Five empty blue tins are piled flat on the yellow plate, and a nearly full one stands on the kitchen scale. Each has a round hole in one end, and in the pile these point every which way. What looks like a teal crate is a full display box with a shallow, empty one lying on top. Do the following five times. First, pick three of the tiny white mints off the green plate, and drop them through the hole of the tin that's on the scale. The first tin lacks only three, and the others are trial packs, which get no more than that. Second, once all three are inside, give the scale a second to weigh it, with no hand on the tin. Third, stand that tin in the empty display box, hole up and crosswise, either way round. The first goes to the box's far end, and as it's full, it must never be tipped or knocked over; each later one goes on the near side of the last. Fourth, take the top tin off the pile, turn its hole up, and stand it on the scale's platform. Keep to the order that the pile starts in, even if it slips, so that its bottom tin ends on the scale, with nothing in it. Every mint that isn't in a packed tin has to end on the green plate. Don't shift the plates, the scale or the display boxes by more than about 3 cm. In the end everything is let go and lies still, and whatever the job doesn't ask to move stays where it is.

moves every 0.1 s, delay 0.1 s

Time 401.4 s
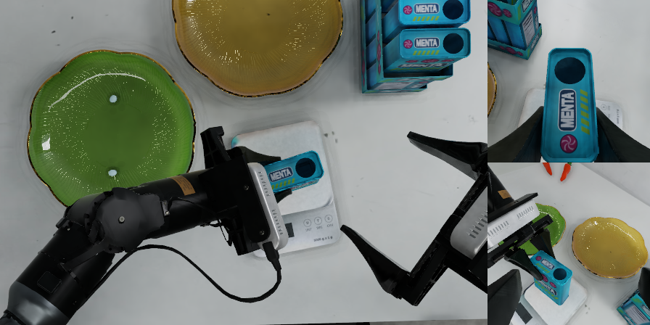C588 R528627247431552550556496582099 L507664247573567515528491404034

R498503499498497501500 L500517498504502504500
R498503499498498501500 L500517498504502504500
R498503499498498501500 L500517498503502504500
R498503499498498501500 L501516498503502504500
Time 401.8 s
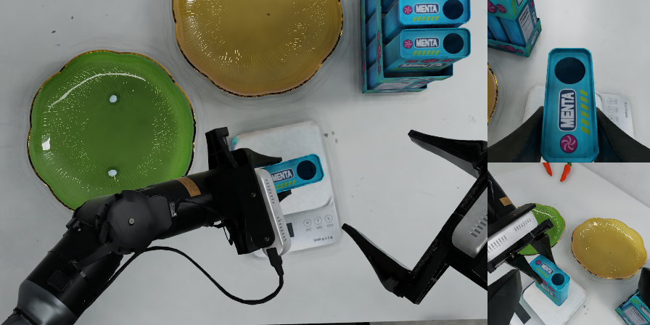C588 R528627247430552549556496583099 L507668247571569516525497403034

R498503499 L500514498501501503500
R499501499 L500511497
L499509497
L499508498
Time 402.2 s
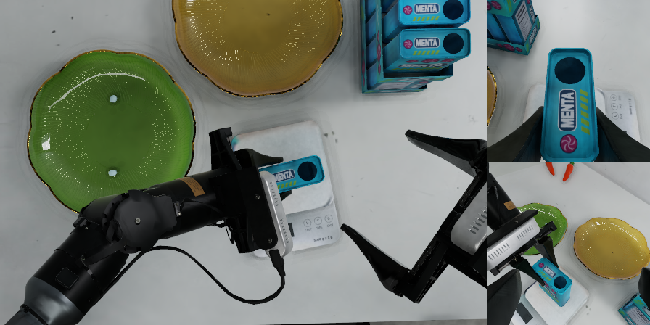C588 R528627247429552548555498583099 L507669247570569516524498403034

L499508498
L499507498
L500506498
L500503499
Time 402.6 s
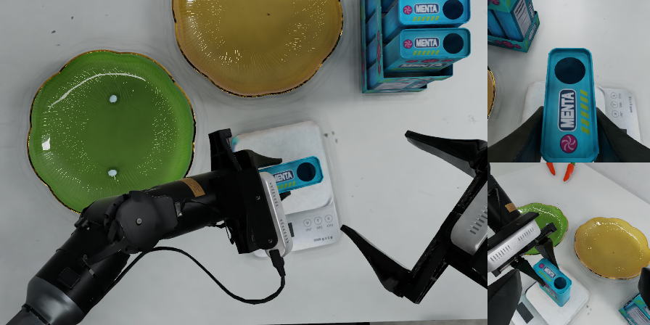C588 R528627247429552548555498584099 L507670246570570516524498403034

hold
hold
hold
L500507500
L500513500
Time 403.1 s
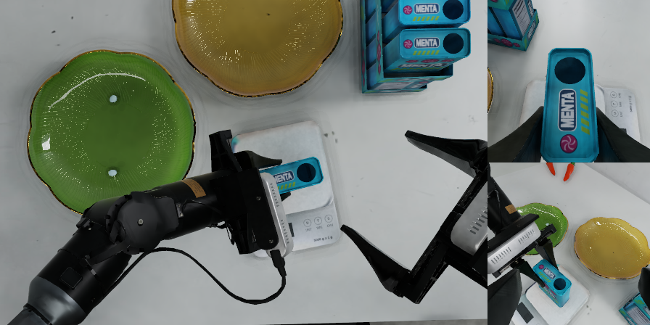C588 R528627247429552548555498584099 L507671246570570516524498403034

L500516500
L500515500
L500511500
L501508500
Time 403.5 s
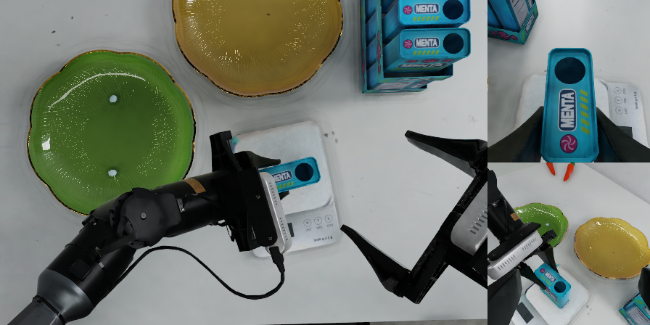C588 R528627247429552548555498584099 L507676247569570517525499403034

L501504500501500499522
L501501500501501499522
L500500499500501500513
hold
